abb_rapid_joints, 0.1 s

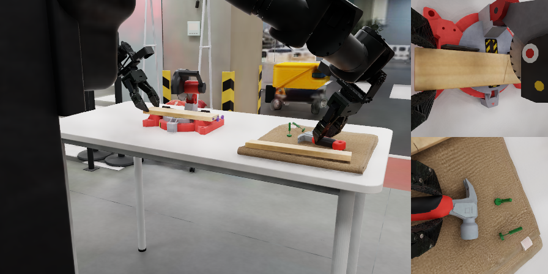R joints -34 -55 35 -55 -9 4 67, 480 -458 26, 23 44 -87, 89 -46 0, 37. L joints -59 50 -75 -81 23 14 -57, 485 170 51, 1 -57 -82, -100 -1 0, 61. Camera -664 -673 349, 85 46 -27, 47 -88 0
T_ROB_R: MoveAbsJ [-33.7,-55.3,34.8,-55.4,-8.6,3.9,67.2], vmax, fine, tool0;
T_ROB_R: g_MoveTo 37.1;
T_ROB_L: MoveAbsJ [-58.5,49.8,-75.2,-80.8,22.5,14.4,-57.1], vmax, fine, tool0;
T_ROB_L: g_MoveTo 61.0;

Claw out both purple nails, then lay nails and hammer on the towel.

T_ROB_R: MoveAbsJ [-33.5,-55.5,34.8,-55.5,-8.7,3.8,67.1], vmax, fine, tool0;
T_ROB_R: g_MoveTo 0.0;
T_ROB_L: g_MoveTo 20.0;
